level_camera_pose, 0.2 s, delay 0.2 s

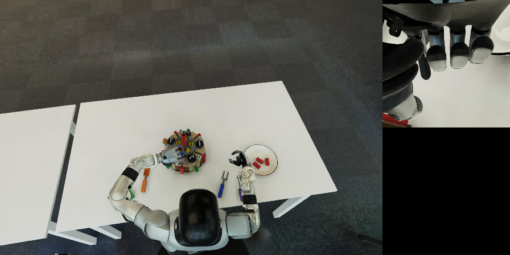R 187 1039 507, -75 53 40, -51 -9 -85, 30, tips -13 -75 136, -14 -118 134, 2 -82 86, 16 -84 82, 28 -86 76. L -90 956 466, 22 93 29, 96 -26 9, 37, tips 14 72 137, 12 123 135, 17 82 84, 30 83 78, 44 87 71. Camera 1121, -2 83 56, 100 2 0
R547760377425553540449491415030t500500500i500500500m500500500r500500500l500500500 L477739367522593529596474509037t500500500i500500500m500500500r500500500l500500500

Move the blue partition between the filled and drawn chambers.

R547760377425553540449491415034t500499500i500501500 L481740368514594533599487497035
